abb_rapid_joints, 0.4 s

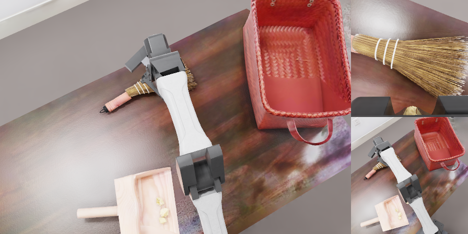R joints -29 149 146 -72 -1 -29, 444 -269 50, 23 -11 -97, -1 -99 11, 16. Camera 162 14 1005, 23 -24 -94, -72 -69 0
MoveAbsJ [-29.1,149.0,146.2,-72.5,-0.9,-29.4], vmax, fine, tool0;
g_MoveTo 16.2;

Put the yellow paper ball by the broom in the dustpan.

MoveAbsJ [-26.9,131.1,116.5,-62.3,-0.4,-22.7], vmax, fine, tool0;
g_MoveTo 13.2;
